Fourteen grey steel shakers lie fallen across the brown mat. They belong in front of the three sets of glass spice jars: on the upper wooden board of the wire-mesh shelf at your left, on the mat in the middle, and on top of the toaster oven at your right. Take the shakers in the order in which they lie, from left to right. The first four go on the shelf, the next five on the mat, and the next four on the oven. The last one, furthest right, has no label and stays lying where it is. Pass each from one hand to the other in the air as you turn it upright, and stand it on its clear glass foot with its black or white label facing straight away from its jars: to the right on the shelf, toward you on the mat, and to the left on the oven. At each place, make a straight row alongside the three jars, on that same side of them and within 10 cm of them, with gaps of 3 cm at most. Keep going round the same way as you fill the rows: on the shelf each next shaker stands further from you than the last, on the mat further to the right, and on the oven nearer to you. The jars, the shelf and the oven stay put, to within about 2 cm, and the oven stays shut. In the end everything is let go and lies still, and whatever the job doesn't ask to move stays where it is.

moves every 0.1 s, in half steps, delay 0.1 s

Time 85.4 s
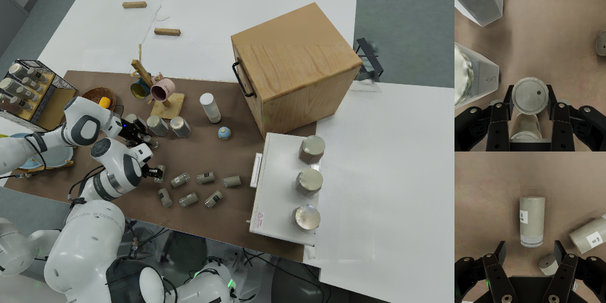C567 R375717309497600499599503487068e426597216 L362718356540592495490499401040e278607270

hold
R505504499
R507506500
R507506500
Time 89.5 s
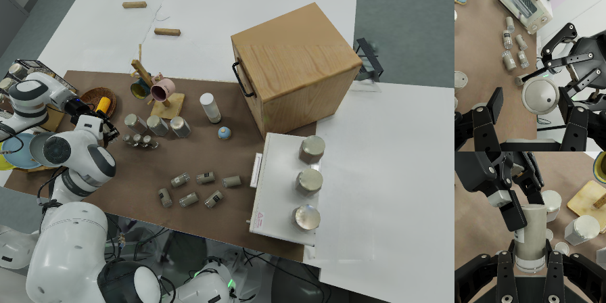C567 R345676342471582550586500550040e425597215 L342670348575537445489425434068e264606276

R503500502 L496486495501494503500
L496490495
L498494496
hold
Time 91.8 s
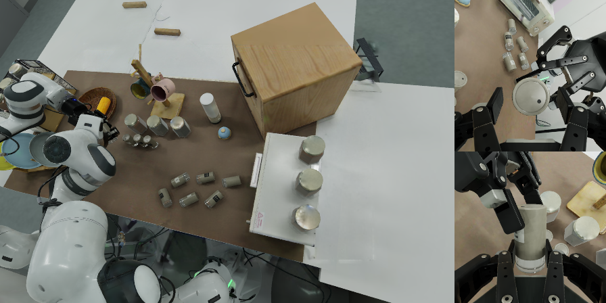C567 R345676343471582550587500550040e425597216 L342668347576538448492426434068e263604274

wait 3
L496496502
L493494508
L493494508498502499460
L494496506498502499460
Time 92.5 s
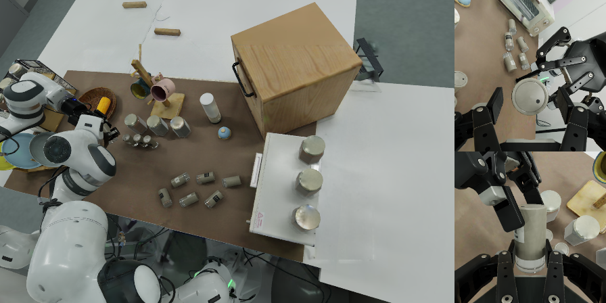C567 R345676343471582550587500550040e425597216 L342668348576538448492426433068e263604274

L495498501497502501460
L497498501497502501460
L497498501497502501460
L498498499497502501460
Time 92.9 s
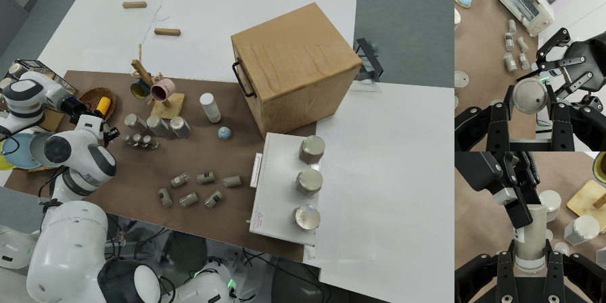C567 R345676343471582550587500550040e425597216 L342668348576538448491426434040e263605274

R500498500500498500528 L496498500499502502460
R500498500500498500528 L496498500
R508476486500498500528 L487482518
R517456473500498500523 L477466535
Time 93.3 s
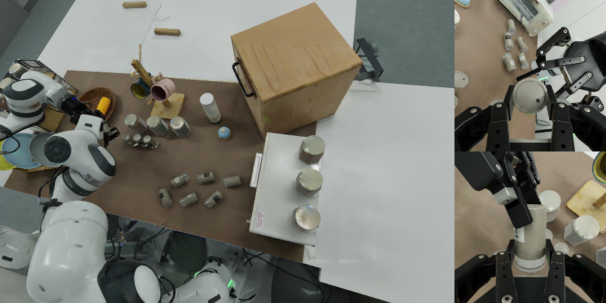C567 R345676343471582550587500550050e425597215 L342667348576537447491425434040e263605275

R542458434495498497511 L507480542508496507490
R567468400491498495500 L542500539518492513490
R588494373482498491500 L579532520532486524490
R599512359477498488500 L605554505546482535490
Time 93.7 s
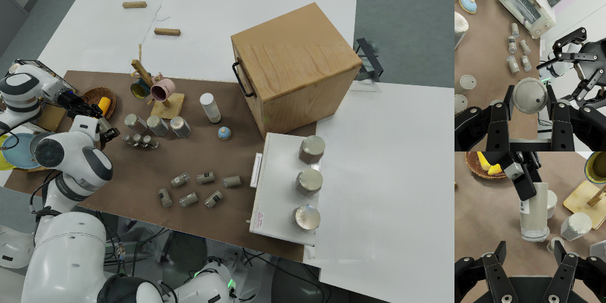C567 R350669337472582550587499549068e429596207 L342665354576541450494428431040e263606276

R601530353472498485500 L613562487557478541490
R598538354469498486500 L609558470560478543490
R594544356467498485500 L593560463562476545490
R591548361466498486500 L578564463562476545490
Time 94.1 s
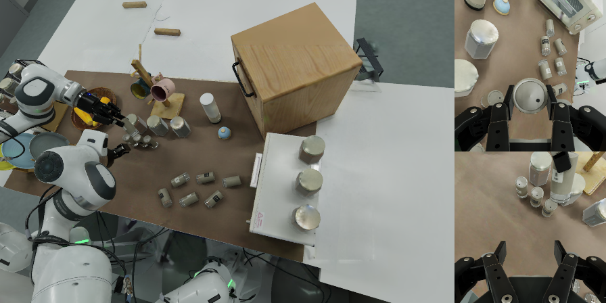C567 R366673315481591538588498548068e438596191 L364676356567569473515452414040e269603268

R588556366468498488500 L563576470562476545490
R584562369468498488500 L553586478562478545490
R578576374468496488500 L533598487553482539490
R573588380468496488500 L519604495546486532490
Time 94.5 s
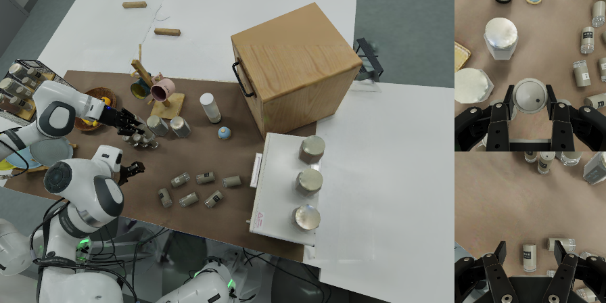C567 R380681298490597524588498547068e444598181 L375689353550587502532484407040e272602262

R557608401468496488500 L505614508531490521490
R544624419468498488500 L498624515520494510490
R526638446470498489500 L496612514512498503490
R511648470471498490500 L497596510509500501490
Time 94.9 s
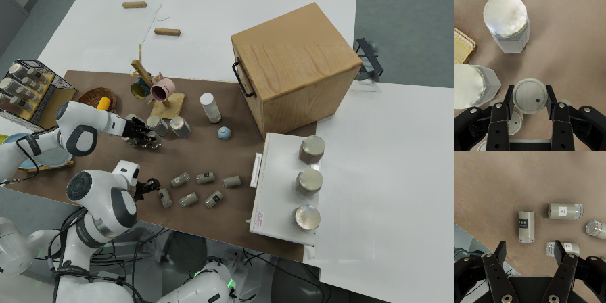C567 R388695286497599512589497546068e445599178 L376704354541590513537496407040e276604263

R499636490480498495500 L499566502510502499490
R491624504485498498500 L501544498508502498490
R489584507491498499500 L500518496508502498490
R488548509 L499502495508504498490
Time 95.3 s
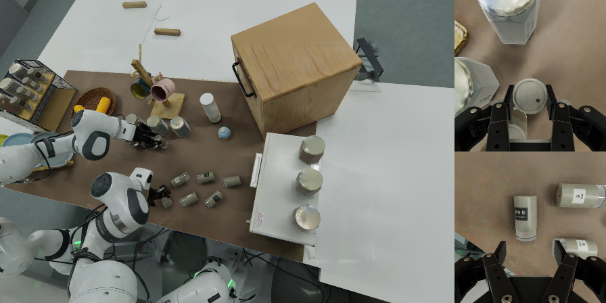C567 R390714282501600502588498547068e441596186 L376717355540591514538497408040e280607268

R488520509 L497498493507504497490
R489504507 L497498493507504497490
R489500507 L497498493507504497490
R489500507 L497498493508504498490
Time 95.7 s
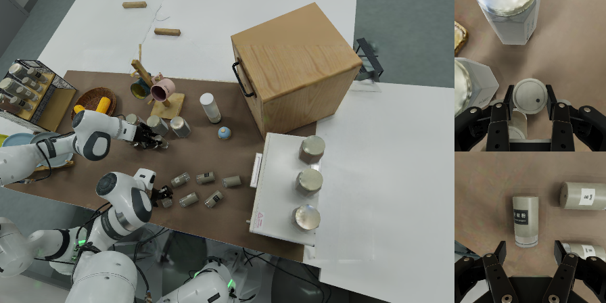C567 R390718282502600501588498547068e439596191 L376717356541590514538498407040e281607268

R491500506 L497498493505502499490
R492500505 L495498492
R495502504 L494498491
R495502504 L494498491
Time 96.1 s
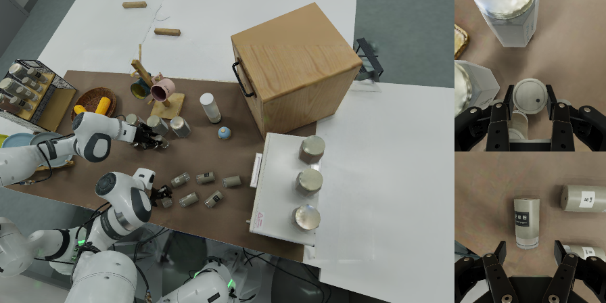C567 R389718283501600501588498547068e439596191 L376717356541590516537500407040e281607268

R496502502 L494498491
L494498494
L498498496
hold
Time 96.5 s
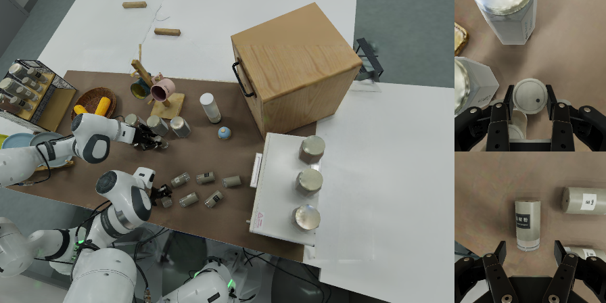C567 R389718283501600500588499547068e439595192 L375717355541590516537500407040e280606268

hold
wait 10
R500522500 L502502501
R499542502 L502508501
R500560500 L502508501500500500514
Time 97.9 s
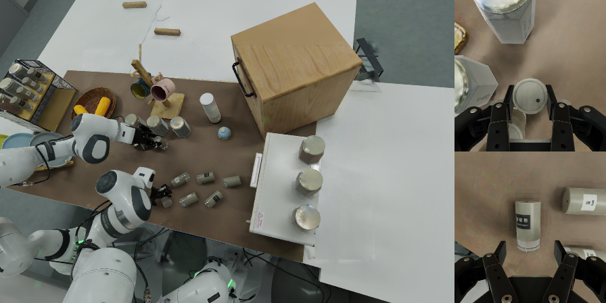C567 R389719284501600501588499547068e438595193 L375717354541590516537500407040e280606267

R501570498 L502508501500500500511
R501568498 L502482501500500500511
R501560498 L501458503500500500509
R501546498 L495436504500500500516
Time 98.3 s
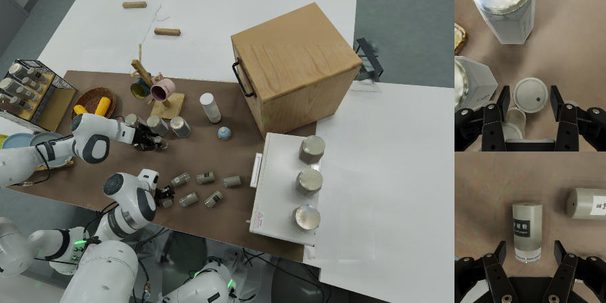C567 R389726284501600501588499547068e436595197 L376716354541590516536500407052e280606267

R501536498 L485422505500500500516
R499524497500500500460 L469422505497502498516
R499518497500500500460 L457428505491504495507
R499512497500500500460 L446438507486508489500
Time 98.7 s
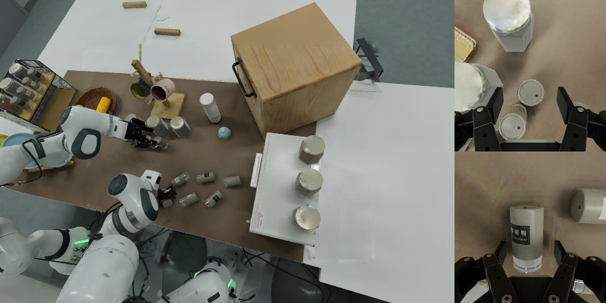C567 R389730284501600500588499547060e434595201 L375705354543589514536498407067e276603263

R502510497500500500460 L442444511481514481500
R502482497500500500460 L438448514478516478500
R502456497500500500460 L437450515477518477500
R502404497502500501460 L439452517475518476500
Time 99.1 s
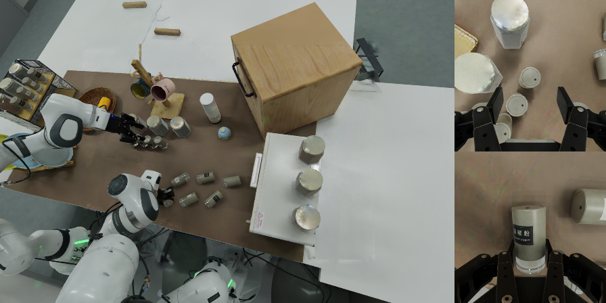C567 R388730284501600501588499547040e435595199 L366694355553585500529482406067e270601261

R502356497 L440452518475520476500
R492322509510498506490 L439456519476518474500
R483308520517498510490 L440458522476518474500
R465324546524498515490 L439462524476518474500
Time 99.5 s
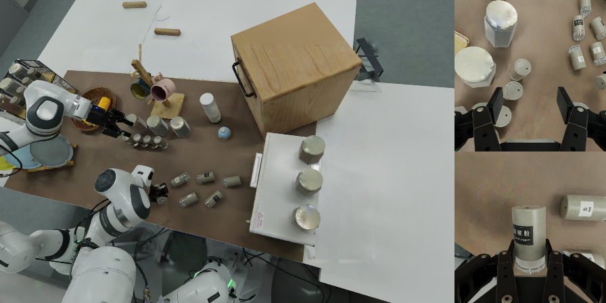C567 R387713286499600503588500547040e439596191 L358686355562577485518467407067e267601262

R450348568528498515490 L440466526475518476500
R432382592528498515490 L442470530473518474500
R417410614527498514490 L443474533473518474500
R405436634528498515490 L443476536473516474500
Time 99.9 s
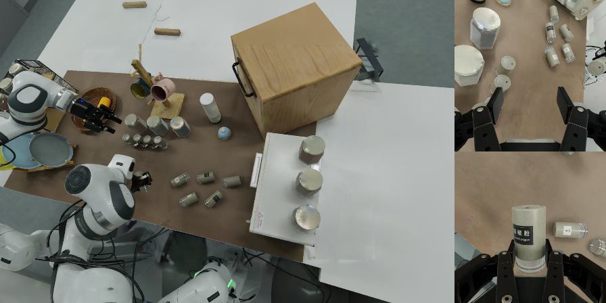C567 R379690296489598519587500549040e444597184 L348677354570564469504453412067e264602266

R396454648528500515490 L442478537472516476500
R390468655528500515490 L440478536472516476500
R386474660528500515490 L440476534472518476500
R385474659528500515490 L440474529474516477500
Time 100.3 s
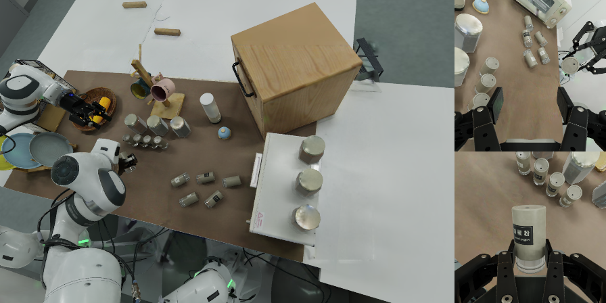C567 R365681315479592534586501550040e438595194 L339669355574549454489441420067e262605274

R385472659528502515490 L442474526476514478500
R400476638523502512490 L467488508482510484500
R414480619518502509490 L494502491487508490500
R441486579511502505490 L526524476493504496500
